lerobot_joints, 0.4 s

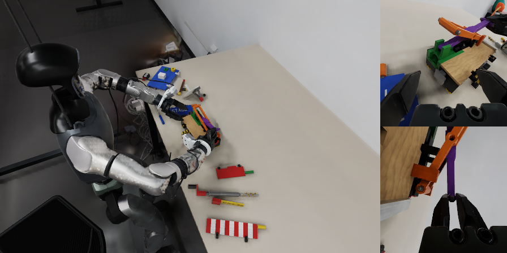R joints -63 -49 93 20 -15 4 -28, 427 -84 106, 80 59 -13, -4 27 96, 10. L joints -37 58 -58 5 -78 4 -8, 366 86 64, 68 -62 -38, -57 -78 25, 82. Camera 117 -545 792, 26 58 -77, 92 -40 0
{"right_j1.pos": -62.7, "right_j2.pos": -49.3, "right_j3.pos": 92.6, "right_j4.pos": 20.3, "right_j5.pos": -15.4, "right_j6.pos": 4.2, "right_j7.pos": -28.1, "right_grip.pos": 12, "left_j1.pos": -37.4, "left_j2.pos": 58.3, "left_j3.pos": -58.1, "left_j4.pos": 4.9, "left_j5.pos": -78.4, "left_j6.pos": 4.5, "left_j7.pos": -8.1, "left_grip.pos": 100}

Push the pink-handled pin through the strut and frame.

{"right_j1.pos": -62.8, "right_j2.pos": -49.3, "right_j3.pos": 92.6, "right_j4.pos": 20.2, "right_j5.pos": -15.4, "right_j6.pos": 4.2, "right_j7.pos": -27.9, "right_grip.pos": 0, "left_j1.pos": -37.9, "left_j2.pos": 61.9, "left_j3.pos": -58.4, "left_j4.pos": 4.8, "left_j5.pos": -76.3, "left_j6.pos": 5.0, "left_j7.pos": -12.1, "left_grip.pos": 100}
